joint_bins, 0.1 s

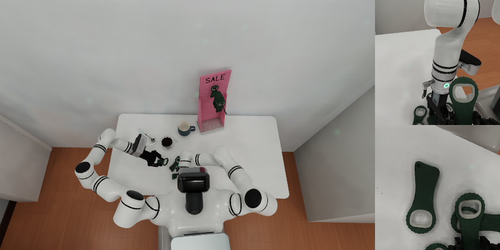R joints 82 125 -161 -48 66 52 -115, 289 60 21, 16 10 -98, -34 94 4, 33. L joints -37 -65 -47 -63 -136 79 -69, 272 173 233, -19 -72 -67, -97 25 -1, 29. Camera -107 21 1411, 46 0 -89, -3 -100 -1

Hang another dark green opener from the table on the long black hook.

128 128 128 128 128 128 128 0 128 128 128 128 128 128 128 0
